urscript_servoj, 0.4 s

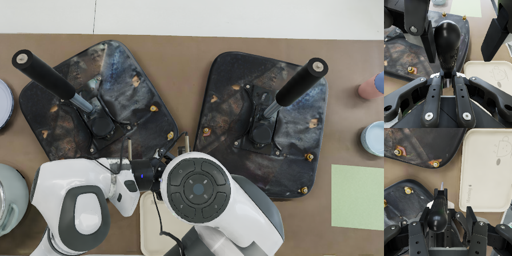R joints 12 6 33 -97 0 104 131, 421 24 262, -1 6 -100, -100 -8 1, 56. L joints -46 -10 11 -136 -71 137 107, 434 23 201, 6 -80 -59, -100 -7 -1, 15. Camera 450 15 874, 15 -1 -99, 1 -100 1
servoj([0.2164, 0.1128, 0.5684, -1.6919, -0.0081, 1.8189, 2.2947]) # right
rq_move(92) # right
servoj([-0.7972, -0.1719, 0.1961, -2.3783, -1.2467, 2.3952, 1.8709]) # left
rq_move(213) # left

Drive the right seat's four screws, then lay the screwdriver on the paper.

servoj([0.2189, 0.1548, 0.5738, -1.6473, -0.0581, 1.7970, 2.3286]) # right
rq_move(255) # left
